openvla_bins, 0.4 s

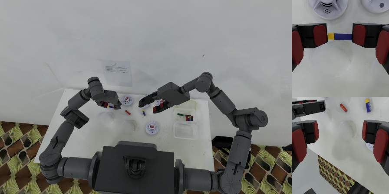R 15 70 1211, -66 38 65, 75 37 54, 106. L -270 73 1386, 3 36 93, 98 19 -11, 26. Camera 1271, 1 -53 -85

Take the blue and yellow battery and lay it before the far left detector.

128 128 128 128 128 128 255 127 131 133 128 128 128 39
